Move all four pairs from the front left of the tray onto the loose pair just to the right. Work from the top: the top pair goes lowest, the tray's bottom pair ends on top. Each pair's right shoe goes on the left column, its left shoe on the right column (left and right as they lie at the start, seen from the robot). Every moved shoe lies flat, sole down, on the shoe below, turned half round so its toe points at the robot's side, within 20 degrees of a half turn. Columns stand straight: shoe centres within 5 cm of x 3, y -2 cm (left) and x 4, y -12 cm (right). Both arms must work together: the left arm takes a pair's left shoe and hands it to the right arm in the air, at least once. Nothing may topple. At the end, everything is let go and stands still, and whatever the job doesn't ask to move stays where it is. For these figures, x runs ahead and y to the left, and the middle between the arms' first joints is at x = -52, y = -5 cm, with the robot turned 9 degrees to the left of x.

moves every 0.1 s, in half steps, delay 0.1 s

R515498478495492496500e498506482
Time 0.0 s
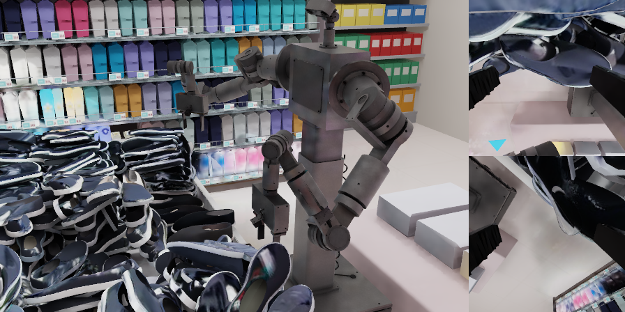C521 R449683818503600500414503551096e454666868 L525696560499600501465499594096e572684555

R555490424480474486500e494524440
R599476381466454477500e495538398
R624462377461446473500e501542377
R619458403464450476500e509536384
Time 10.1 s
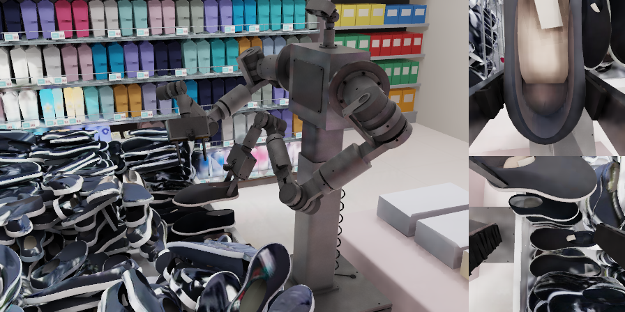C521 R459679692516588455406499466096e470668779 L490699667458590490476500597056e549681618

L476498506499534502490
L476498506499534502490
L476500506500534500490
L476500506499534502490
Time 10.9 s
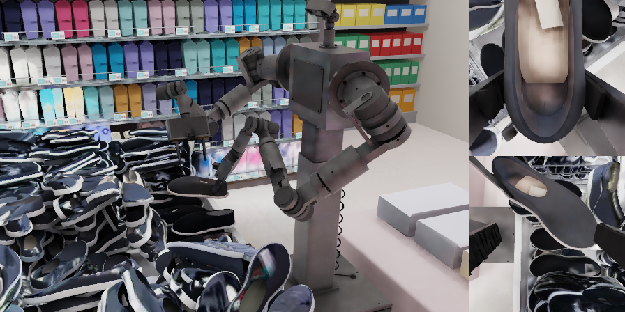C521 R459679692516588455406499466096e470668779 L480699672458589514531500595056e543677602

L476500506500534500490
L476500506499534502490
L476500506499534502490
L477500504500532500490
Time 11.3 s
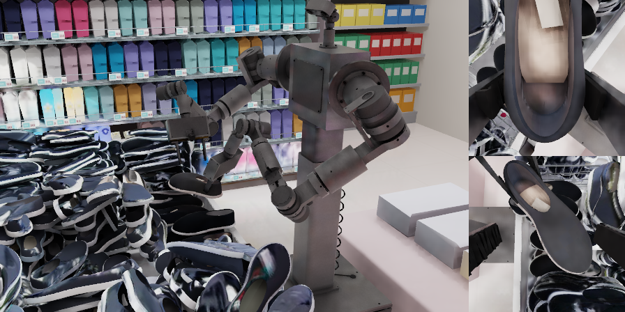C521 R459679692516588455406499466096e470668779 L475699674462589525556500583056e540674596

L487498501500518500490
L489496502500516500490
L485496507502524501490
L483496505501520503490
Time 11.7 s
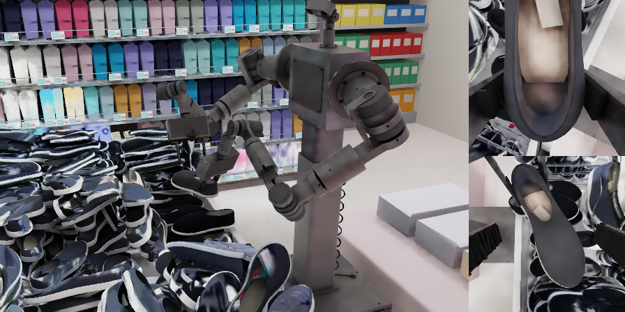C521 R459679692516588455406499466096e470668779 L472699675468589532571500571056e537670593

L484492503499526502490
L483486506500534500490
L479484505502534501490
L479484505502534501490
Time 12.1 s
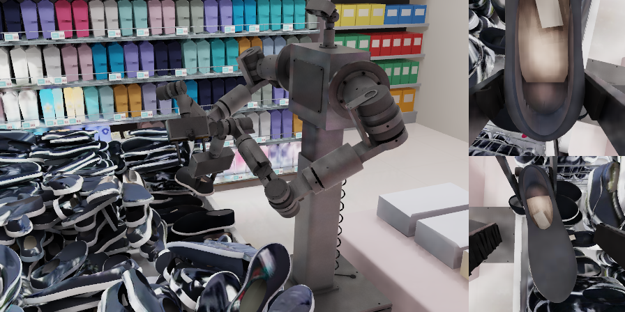C521 R459679692516588455406499466096e470668779 L468697677477588541587500549056e533664592

L481484506500528500490
L480484508500524500490
L488490504500512500490
L496496500
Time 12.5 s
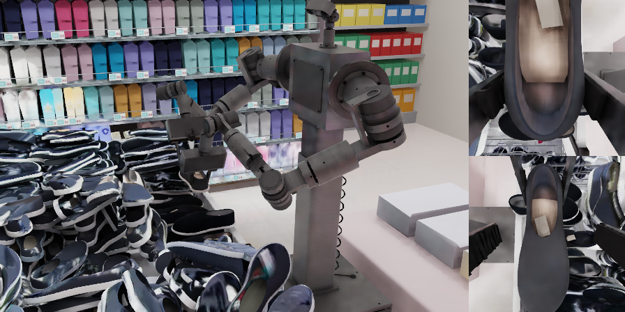C521 R459679692516588455406499466096e470668779 L464694678484588544594500534056e529659592

hold
hold
R501510496500500500492
R504520495500500500492
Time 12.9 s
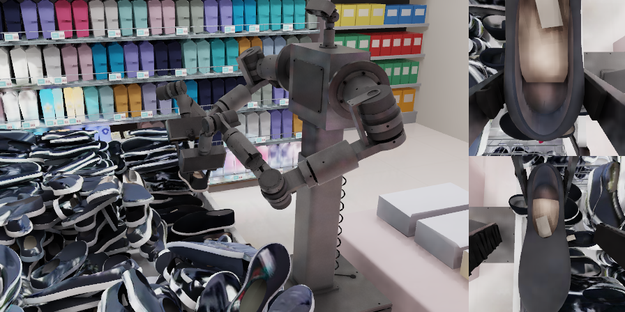C521 R459680691516588455406499466091e470668779 L464694678484588544594500534056e529658592

R504522495
R505522493
R505522493
R505522493e520510492
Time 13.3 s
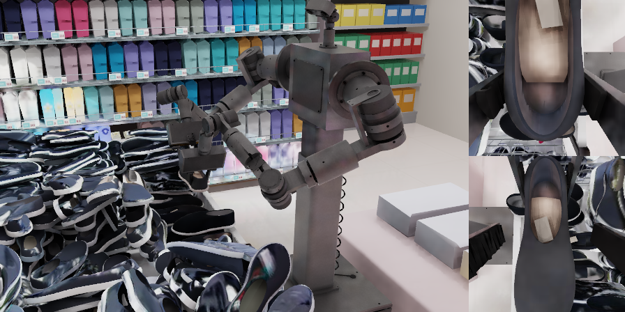C521 R459684690516588455406499466089e472670779 L464694678484588544594500534056e529658592

R505524493e522510491
R505522493
R504522495
R505522493
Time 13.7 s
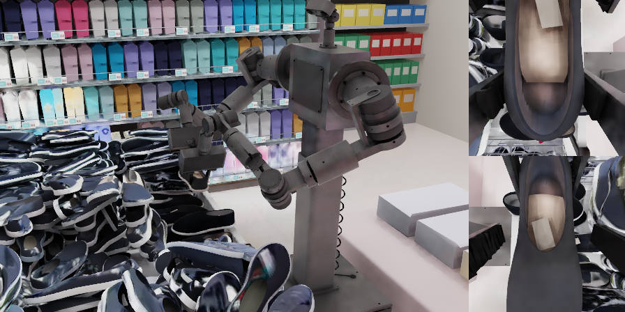C521 R460689689516588455406499466089e475672779 L464694678484588544594500534056e529658592

R505522493502500501500
R505522493
R501514496500500500460
R500506500500500500460
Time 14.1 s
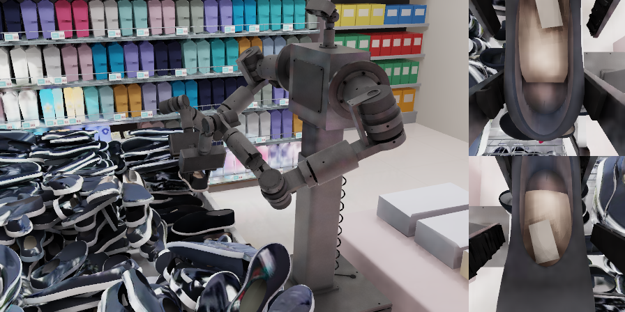C521 R461693687515588455406499466076e477674779 L464694678484588544594500534056e529658592

R500504500500500500460e508502495
R500502500500500500460e508502495
R502500501500500500460
R499500502502500501460
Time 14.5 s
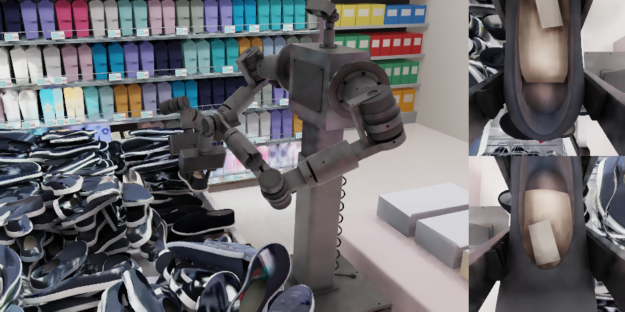C521 R461694687515588455406499466052e478674779 L464694678484588544594500534056e529658592

R500502500502500501460 L501500498500500500540
L501500498500500500540
R497500508 L504500489500500500526
R495498513 L508500477
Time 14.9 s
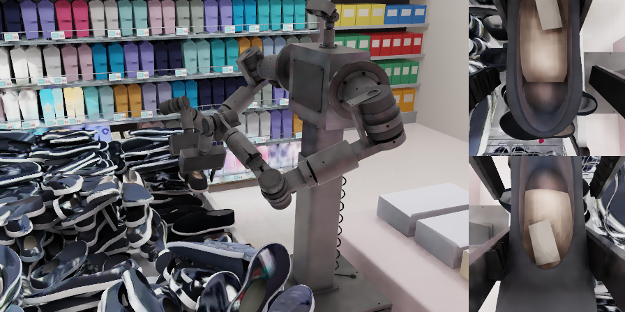C521 R461694687515588456406499466052e478674779 L464694677484588544594500534095e529659592

R495500513 L510502474
R495502513 L509502476
R493500514 L510500478
R491500514 L511500481
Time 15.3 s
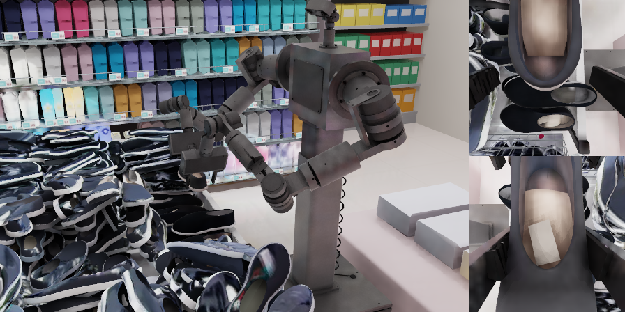C521 R460694690515588456406499466052e477675780 L466694672484588544594500534095e531660588

R487500512500508500490 L514502486500492500500
R483500513500516500490 L517502489500482500500
R479502511500524500490e518514504 L518502492500476500500
R477502511500532500490e522516504 L518502496500470500500
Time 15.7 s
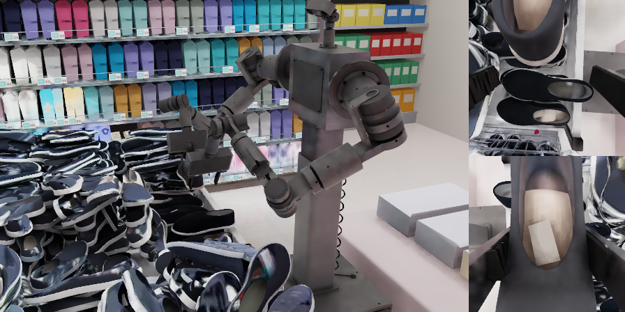C521 R456694693511588454403499475052e477677783 L469694669479588542590500543095e533663585

R481500512500532500490 L522502498498468499500
R479500511500532500490 L522502498498468499500
R479500511500532500490 L520500499500470500500
R481502512500532500490 L522502499501470498500
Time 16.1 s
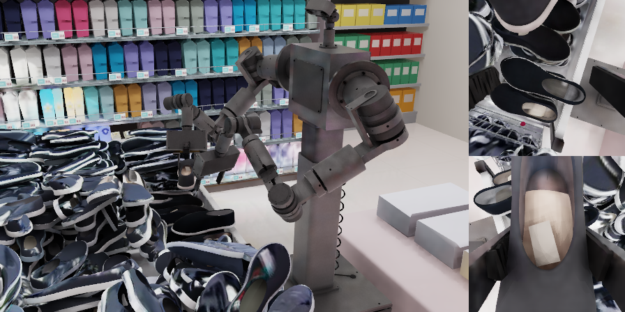C521 R451694696499588453400499500052e481680784 L473694668470589535576501565096e537668586

R479502511500532500490 L522502498501468498500
R479500511501530498490 L520500497500468500500
R479500511501532498490 L520502499498470499500
R479500511500532500490 L522502499498470499500
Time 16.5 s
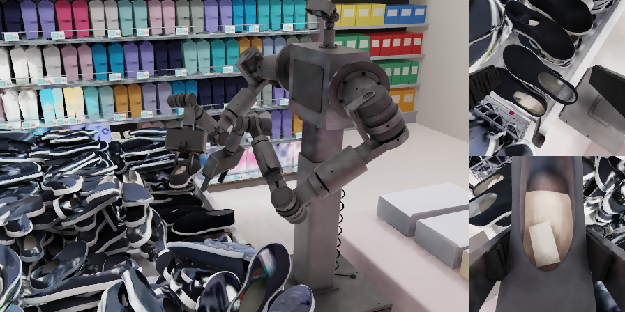C521 R446694699488588455403500525052e483682784 L477694667462589526557500582096e539672591

R479500510500530500490 L522500499500468500500
R479500510500532500490 L522502499501468498500
R479500511500532500490 L522502499501470498500
R481500512500532500490 L522500499500470500500
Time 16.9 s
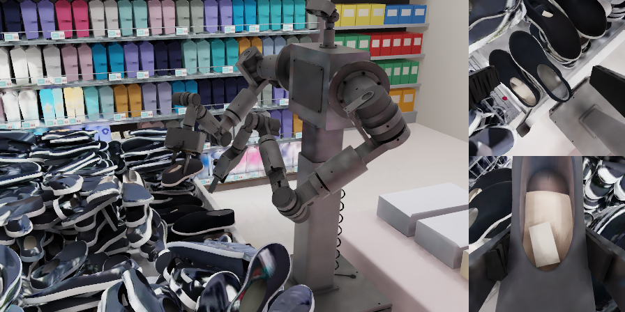C521 R440694702476588460414500552052e486683783 L482694666457589514532500595096e542676599

R481498512500532500490 L522500499500468500500e516518549
R481500510500530500490 L522500499501470498500e518518549
R490500505500516500490 L514502503501484498500
R490498505500514500490 L510500502500484500500
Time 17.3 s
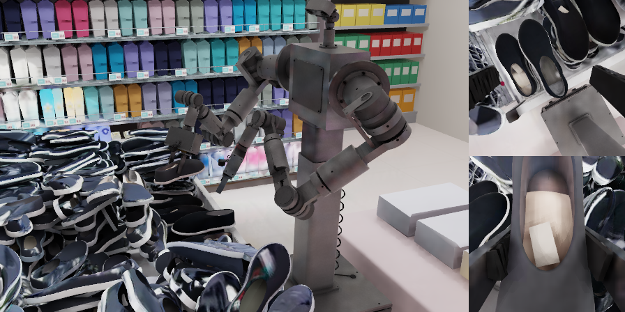C521 R437694704468588466426500567052e487682781 L486694666456590506513500599096e544678606

R485496507500524500490 L514498497500476500500
R487496506500520500490 L513498500501482498500
R487492506500522500490 L515492499501478498500
R484486509500530500490 L518488498500470500500
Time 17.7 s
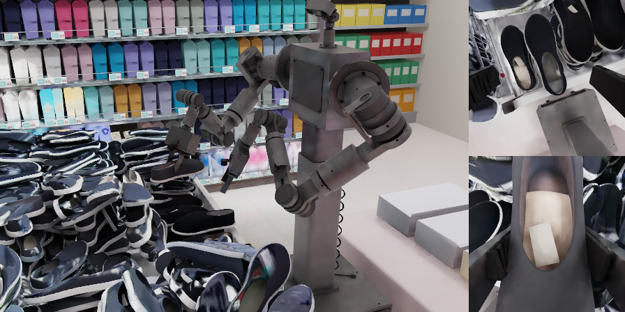C521 R433693706463588472440500580052e488681779 L489693665456590497494500600096e545678613

R482484508500532500490 L517488500500468500500
R482486508500532500490 L517486500501468498500
R484484509500528500490 L517486500501474498500
R484484509500524500490 L517486500500478500500
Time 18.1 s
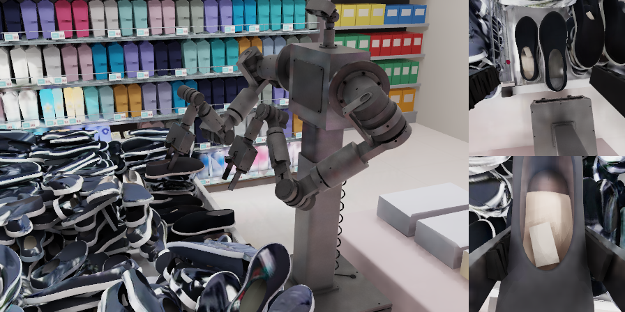C521 R429690708457589482460500592052e488678775 L493690665459590487471501596096e546677621

R490490503500512500490 L511492500500488500500
hold
hold
hold
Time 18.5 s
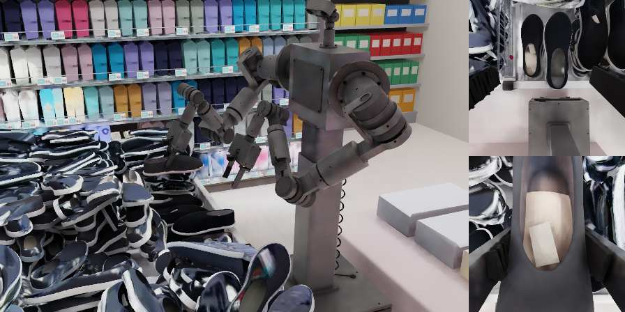C521 R428689709456589484465500594052e488676773 L494689665459590485466501594096e546677623

L493512506501502503500e498500489
L480544520500504504500e490498464
L475586527499506504500e482494440
L483614517497506501500e482494427
L496618500497502497500e486494433
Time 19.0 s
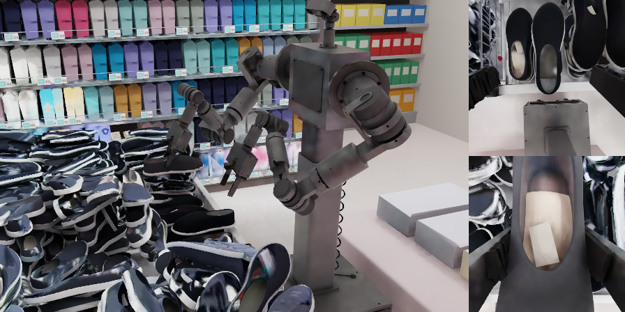C521 R428689709456589484465500594052e488676773 L491703670457589488470499595096e544676616

L502582490498500495500e491494456
L501530492e496498482
L499504497
hold
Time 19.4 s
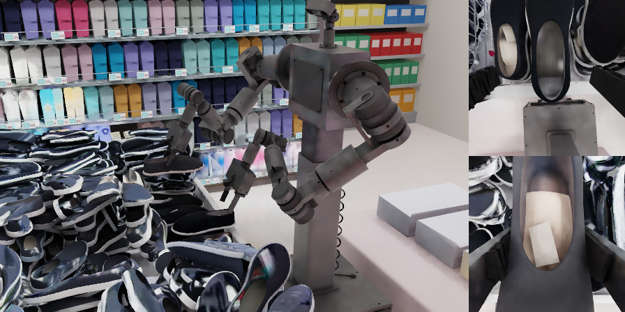C521 R428689709456589484465500594052e488676773 L491716670459590487471500596096e542676607

hold
hold
R500512500 L497510501500500500493
R500524500 L495520502500500500493
R501526503 L495522502
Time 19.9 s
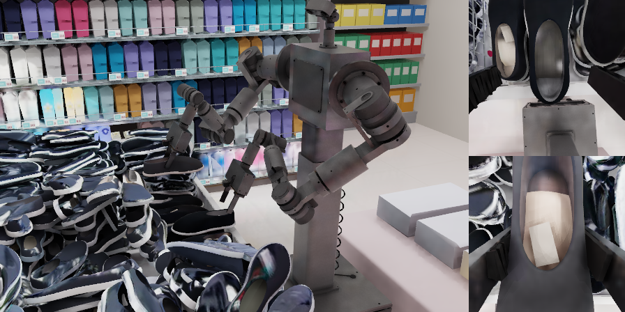C521 R428690708456588484465500594052e489677773 L490718670459590487471500596091e542676607

R501526503 L497522503
R500528500 L497522501
R500526500 L496522500
R502526501 L496524499
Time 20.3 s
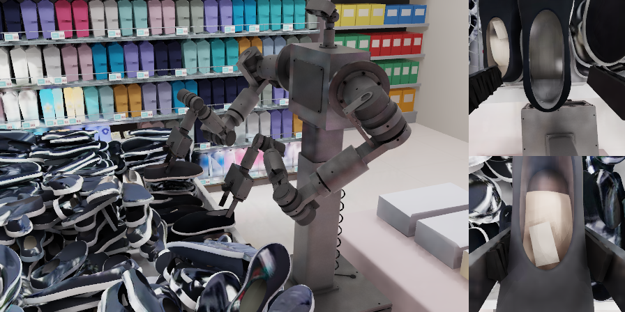C521 R428696709456588484465500594052e491680776 L489723671459590487471500596090e543677607

R501526503 L498524499
R499526502 L498524499
R500528500 L499524497
R502528501 L499524497
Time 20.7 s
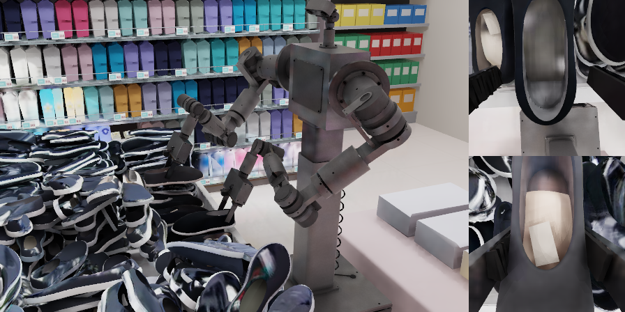C521 R428701709456588484465500594052e492682777 L488728671459590487471500596090e544678607

R501526503 L496522499
R499526502 L498514499500500500460
R500526500 L501506498500500500460
R502526501 L501502498500500500460
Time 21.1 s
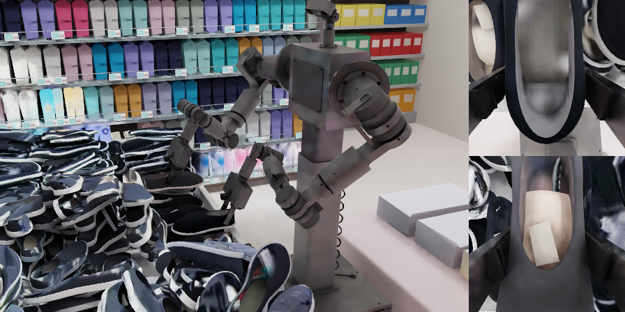C521 R428707709456588484465500594052e494684779 L488731670459590487471500596062e545679606

R501526503 L500502500500500500460
R499526502 L500502500500500500460
R500528500 L500500500500500500460
R502528501 L502492501500500500460
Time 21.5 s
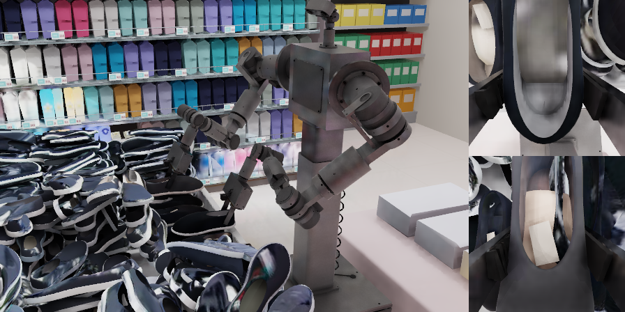C521 R428713709456588484465500594052e495686781 L488732670459590487471500596057e545679606

R502526501 L504486501
R499526502 L502484501
R499526502 L502482501
R502522501 L502482501
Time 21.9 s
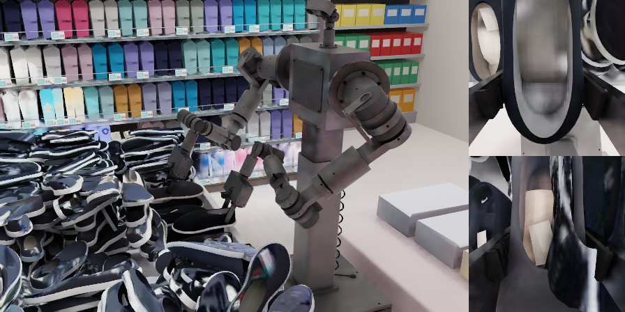C521 R428718709456588484465500594052e496688783 L489729670459590487471500596056e545679606

R502516501 L500484500
R499510502500500500514 L500484500
R499506502500500500513 L501482498
R500502500500500500505 L501482498
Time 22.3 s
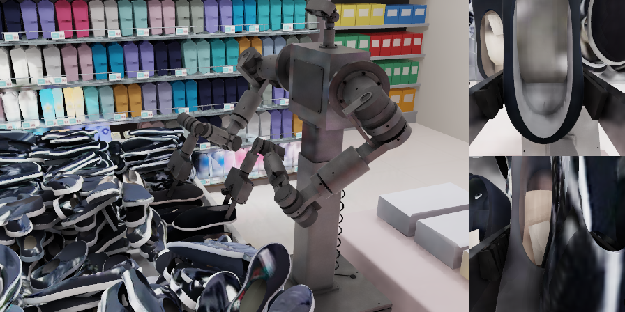C521 R428721709456588484465500594063e497689784 L489725670459590487471500596056e544678606

R500498500 L501484498
R500486500 L501484496
R500478500 L500482496
R500476500 L499482497
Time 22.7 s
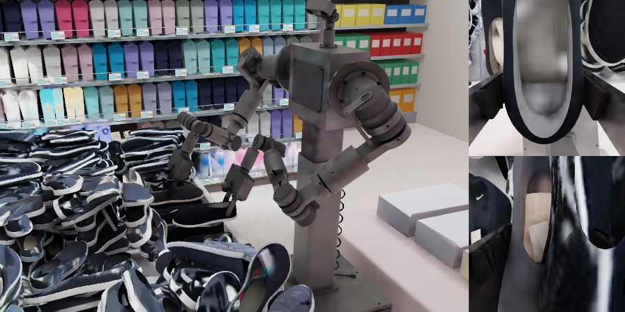C521 R428719709456589484465500594065e497688784 L489722669459590487471500596056e543677606

R500474500 L501484498
R500474500 L501484496
R498476499 L501484496
R499476497 L501484498
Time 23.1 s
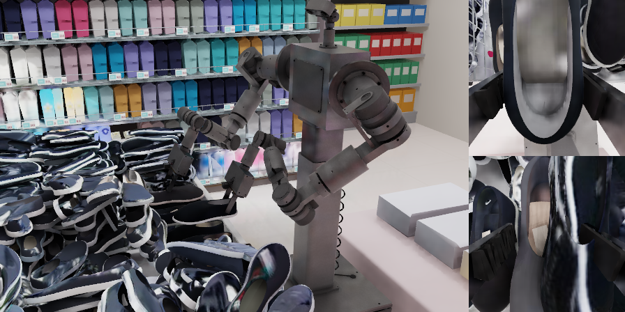C521 R428714709456589484465500594065e495687782 L490718669459590487471500596056e542676606

R501474498 L501482498
R500474500 L501482498
R498476499 L501484498
R498476499500500500526 L501484496
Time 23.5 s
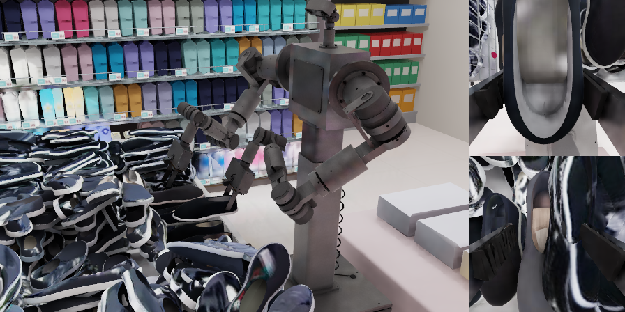C521 R428709709456589484465500594065e494685780 L490714668459590487471500596056e541675606

R500476500500500500526 L503482497500498500490
R500474500500500500505 L503482499
R500474500 L503484499
R499476497 L503484499
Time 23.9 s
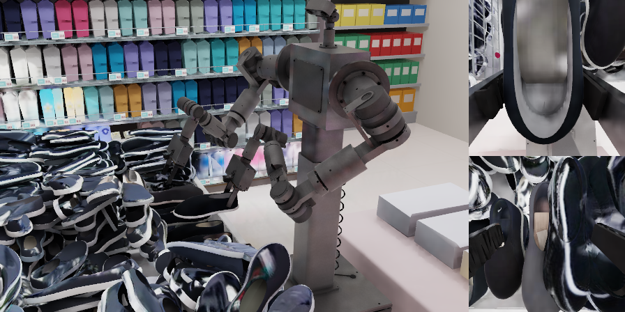C521 R428703709456589484465500594091e492683778 L491711667459590486470501595056e540674606

R499476497 L503484499500498500490
R500474500 L503482499
R500474500 L503482499
R500476500 L503484499500498500490
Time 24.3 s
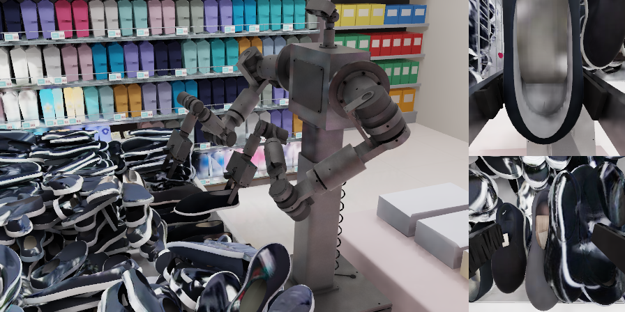C521 R428697709456589484465500594091e491680776 L492707667459590486469501595056e539673607

R500476500 L503484499
R498474499 L503484499
R498474499 L503484499502498501490
R500476500 L503482499
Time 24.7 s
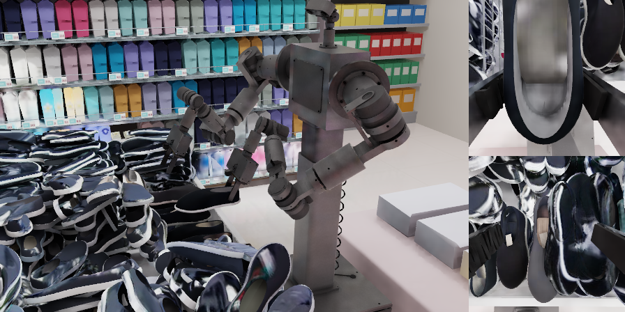C521 R428692709456589484465500594091e489678774 L492704666459590486468501595056e538672608

R500476500 L503482499
R501474498 L503484499500498500490
R499474497 L503484499e503502514
R498486499 L502490501e505504510
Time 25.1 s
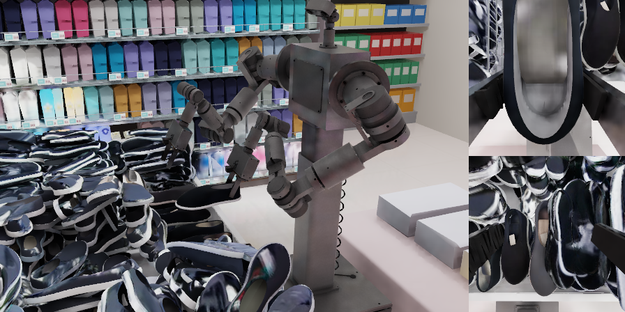C521 R428687709456589484465500594091e488675772 L493700666459590485466500594056e538671609

hold
hold
hold
R510500495500490500500 L490500503500508500490
R521500489500480500500 L480500508500518500490
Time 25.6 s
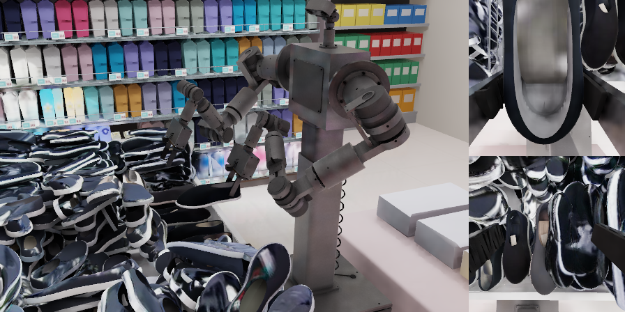C521 R428686708457589483464500593091e487675772 L493699666459590486468500595056e538671609

R524502487500472500500 L476500508499528502490
R524502487500466500500 L476500508499534502490
R521500489500466500500 L475498504499534502490
R521500489499466502500 L475498506499534502490
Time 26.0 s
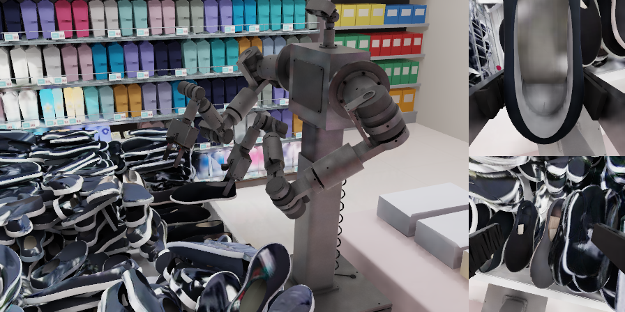C521 R434686705462589474443500582091e487677774 L488699668456590496490500600056e536669603

R522502487499466502500 L476500506499534502490
R524502487500466500500 L476500506499534502490
R523500489500466500500 L475500506500534500490e500496472
R521500489500466500500 L475498504500534500490e501496475
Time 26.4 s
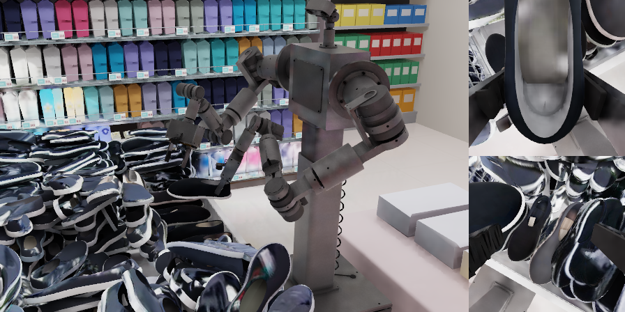C521 R439685702470588464423499563091e486678777 L482699671456589508518500598056e534667595

R521502489500466500500 L478500507499532502490
R523502489500466500500 L476500506499532502490
R524500487500466500500 L476500506500534500490
R522500487500466500500 L475498506500534500490
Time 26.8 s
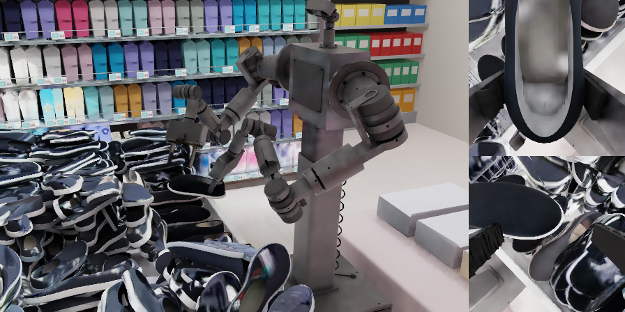C521 R445686699481588457408500540091e484679779 L478699673460589520544500590056e534665589

R521500489500466500500 L475498506499534502490
R521500489500468500500 L476498506501532503490
R511500493500482500500 L487500501500518500490
R510498495500484500500 L487498500500516500490
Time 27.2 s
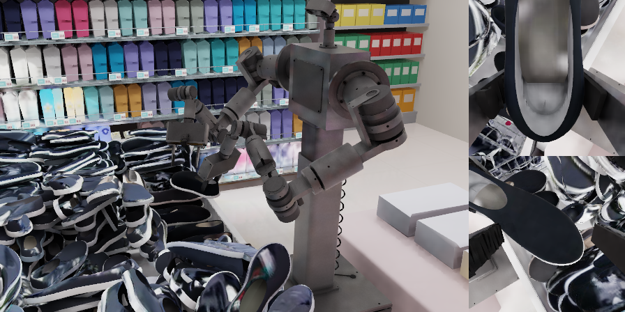C521 R449686697492588453401500517091e481678780 L473699674465589529564500576056e532661584

R515496493500476500500 L485496507502524501490
R514498492500480500500 L484496503500520500490
R516492491500476500500 L483490505499526502490
R519486490500466500500 L480486508501534503490
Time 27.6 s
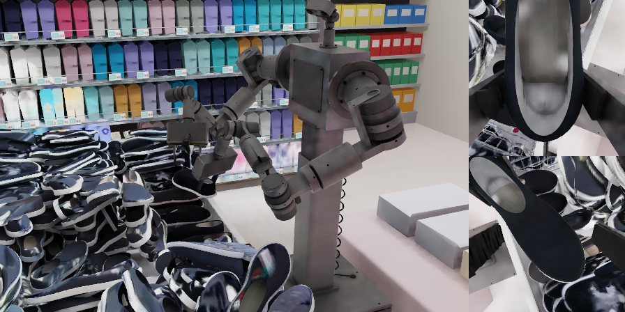C521 R453685695500588453400500500091e479676779 L470699676471589535577500564055e530657583

R519486490499464502500 L479484505502534501490
R519486490499466502500 L479484505500534500490
R519486490500472500500 L478484507500528500490
R519486490500476500500 L480484508502524501490
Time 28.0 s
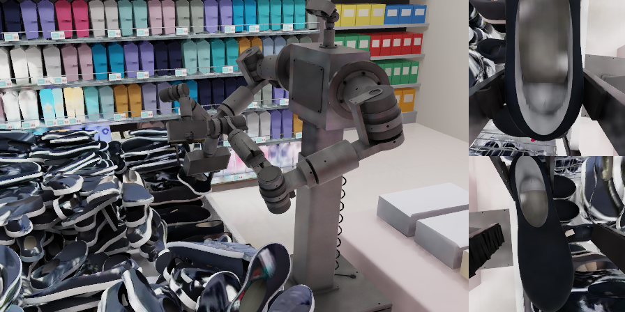C521 R457682693512588454404499474091e476672777 L466696677481588542591500541055e527652583

R510492495500486500500 L490490505501514503490
L496496500
hold
hold
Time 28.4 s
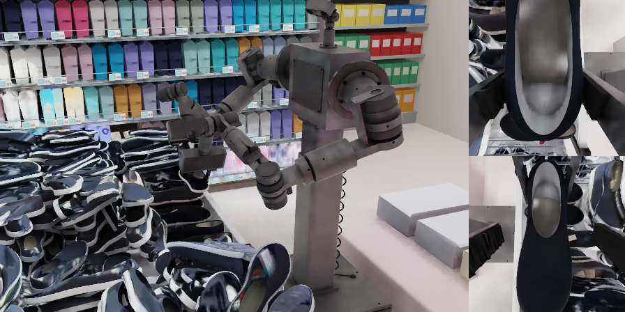C521 R459681692516588455406499465091e475670776 L464694678484588545594500534055e526649584

hold
R501510496
R503520492
R505524493
R505524493
R503524492500502500500
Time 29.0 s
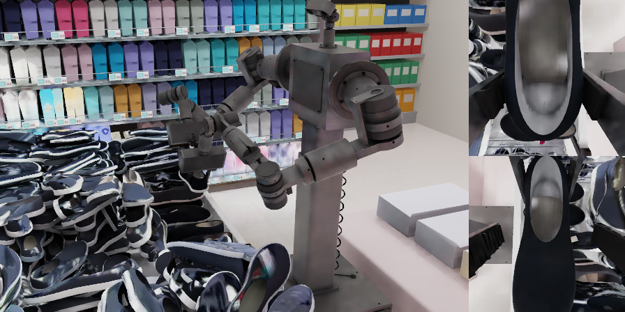C521 R460685690516588455406499465091e476671776 L464694678484588545594501534055e526649584

R505524493
R505524491
R505524491e517508494
R505524493503500499500e519508494
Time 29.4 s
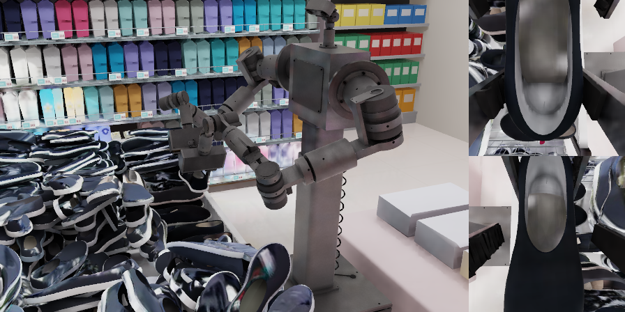C521 R460690689515588455406499466091e478673777 L464694678484588545594501534055e526649584

R505524491
R503514497500500500460
R502506501500500500460
R500504500500500500460
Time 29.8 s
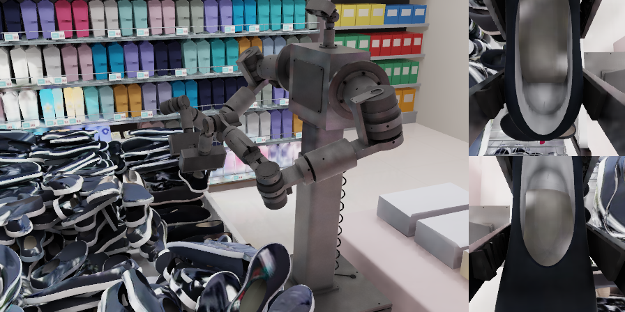C521 R461693687515588456406499466061e481675776 L464694678484588545594501534055e526649584

R500502500500500500460
R500500500500500500460
R500500500500500500460
R500502500500500500460 L501500498500498500540
